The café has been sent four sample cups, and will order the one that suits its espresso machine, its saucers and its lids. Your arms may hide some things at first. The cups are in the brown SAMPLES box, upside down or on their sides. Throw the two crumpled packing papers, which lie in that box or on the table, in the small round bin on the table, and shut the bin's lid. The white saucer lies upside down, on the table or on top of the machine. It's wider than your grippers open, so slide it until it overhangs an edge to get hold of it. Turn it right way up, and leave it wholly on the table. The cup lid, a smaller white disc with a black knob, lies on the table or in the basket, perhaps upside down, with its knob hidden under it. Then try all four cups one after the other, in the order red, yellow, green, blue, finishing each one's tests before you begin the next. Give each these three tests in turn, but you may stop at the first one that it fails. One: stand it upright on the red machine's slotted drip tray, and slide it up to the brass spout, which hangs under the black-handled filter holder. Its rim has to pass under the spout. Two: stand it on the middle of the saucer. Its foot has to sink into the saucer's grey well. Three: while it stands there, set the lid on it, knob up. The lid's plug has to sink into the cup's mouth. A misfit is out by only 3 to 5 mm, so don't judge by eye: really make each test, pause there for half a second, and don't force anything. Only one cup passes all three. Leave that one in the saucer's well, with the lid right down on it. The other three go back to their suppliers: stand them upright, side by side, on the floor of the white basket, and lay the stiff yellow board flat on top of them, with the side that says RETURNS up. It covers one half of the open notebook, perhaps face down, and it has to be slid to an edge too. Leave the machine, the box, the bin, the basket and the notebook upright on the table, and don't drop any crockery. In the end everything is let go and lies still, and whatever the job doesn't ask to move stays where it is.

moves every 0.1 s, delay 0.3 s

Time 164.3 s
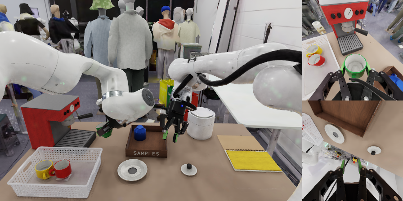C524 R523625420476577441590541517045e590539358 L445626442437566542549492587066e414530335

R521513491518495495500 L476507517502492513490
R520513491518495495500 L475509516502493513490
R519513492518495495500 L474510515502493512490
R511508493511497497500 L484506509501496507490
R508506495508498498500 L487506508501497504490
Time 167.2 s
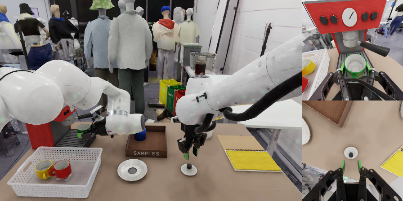C524 R545638412500600500587500550045e588523312 L414639457410534528530500596066e425545355

L484501503
L488501501
L490501501
L488501501
L486501502
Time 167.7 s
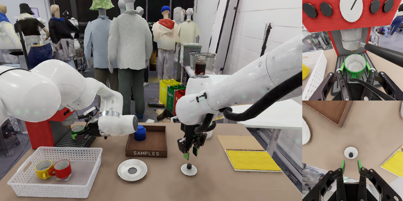C524 R545638412500600500587500550045e588523312 L406641458411535528530499595066e422544356

L487501501
L493501501
L496501501
L495501501
L492501501
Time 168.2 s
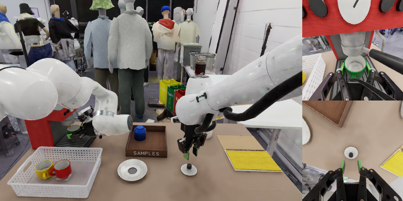C524 R545638412500600500587500550045e588523312 L401641459411535528530499595066e420543356

L491501501
L492501500
L495501500
L498501500500500499514
L500501500500500499508
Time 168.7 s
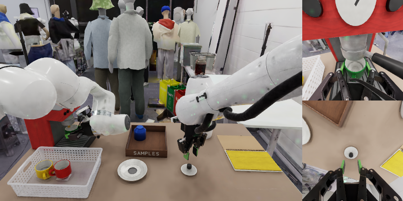C524 R545638412500600500587500550045e588523312 L397641460411535528530499595066e419542356

L500501500500500499508
hold
hold
hold
hold
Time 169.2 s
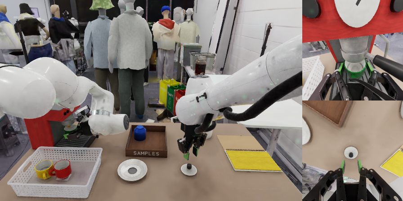C524 R545638412500600500587500550045e588523312 L397641460411535528530499595075e419542356

hold
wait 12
L500500500500500500460
L500500500500500500460
L500500500500500500460
L500500500500500500460
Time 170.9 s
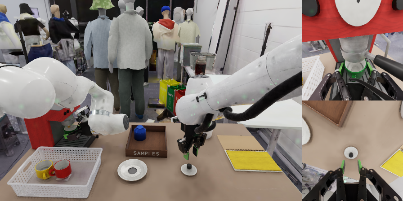C524 R545638412500600500587500550045e588523312 L397641460411536528530499595074e418542356

L500500500500500500460
L500500500500500500460
hold
hold
hold
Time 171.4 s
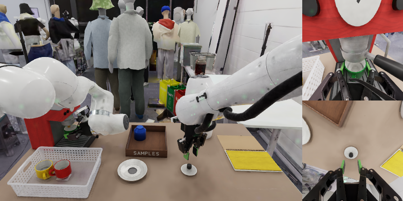C524 R545638412500600500587500550045e588523312 L397641460411536528530499595066e419542356

hold
L513499498
L526499496
L537499494
L537498494
L520499498
L520495498
L524491497
L529490497
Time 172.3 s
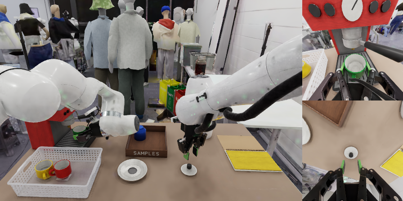C524 R545638412500600500587500550045e588523312 L410641457411536529530499595066e423544355

L529490493500502502490
L527492492500503501490
L532488489500504500490
L521489492
L517493490500506501490
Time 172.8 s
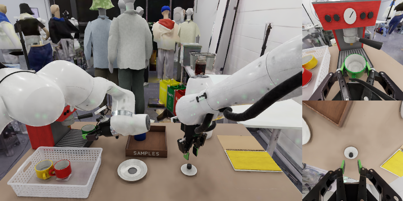C524 R545638412500600500587500550045e588523312 L423638455412536530532499595066e427545354

L519496487500510501490
L530492479501513500490
L520491484501508500490
L515494489500507500490
L519498489500509501490
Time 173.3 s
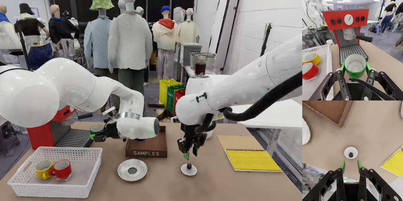C524 R545638412500600500587500550045e588523312 L436635449416536541543499590066e428542348

L531494479500513501490
L520492484501508501490
L514495487501506500490
L518499488500507500490
L530499477500510500490
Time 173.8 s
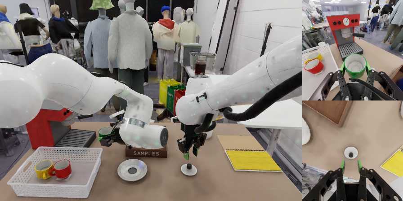C524 R545638412500600500587500550045e588523312 L447632441423536553557499582066e427537341

L518495483501506501490
L513498487501505501490
L518502486500505500490
L529502475500507500490
L518498482501504501490
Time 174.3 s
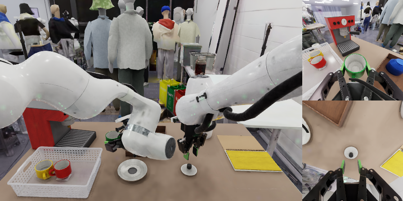C524 R545638412500600500587500550045e588523312 L458631431431536563567499574066e426534335

L513501485501503501490
L516505483500503500490
L516504485
L506500493
L497499505
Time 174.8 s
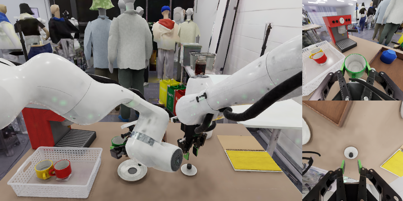C524 R545638412500600500587500550045e588523312 L468632422437536568573499568066e427534332

L499500504
L502499500
hold
hold
hold
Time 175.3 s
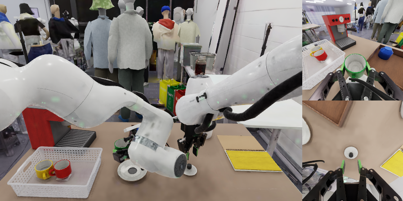C524 R545638412500600500587500550045e588523312 L470633420438536569574499567066e428534332

hold
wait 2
L504501492500505500490
L509503484500510500490
L514505473500514500490
L516505470500514500490
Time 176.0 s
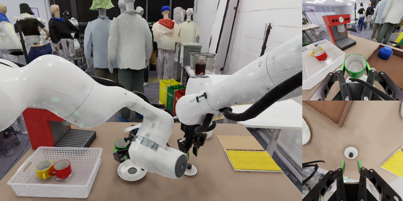C524 R545638412500600500587500550045e588523312 L471633419438536570575499567066e428534331

L515505475500512499490
L516506477501508499490
L517506479500505500490
L519507480500503500490
L515506483500502500490
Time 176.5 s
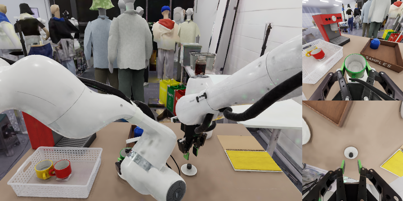C524 R545638412500600500587500550045e588523312 L479636407454536581587499549066e425531326

L507503491
L506502492
L506502492500501499490
L508503491
L505502493
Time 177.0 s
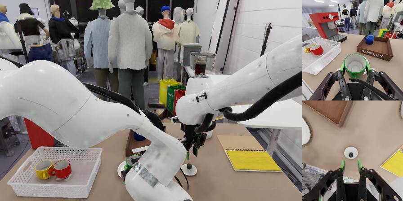C524 R545638412500600500587500550045e588523312 L486638399459536584590500544066e428532324

L504502495
L505502495
L505502493500501500490
L504502493
L502501496
